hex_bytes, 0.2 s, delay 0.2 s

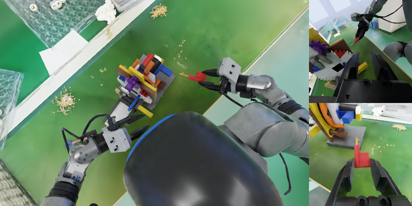R 147 692 210, -83 48 29, 36 8 93, 30. L -29 620 69, 85 24 46, 38 32 -87, 25. Camera 765, 0 98 19, 100 0 0

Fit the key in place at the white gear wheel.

8E570282C9048856B9FFF800800800800800800B23
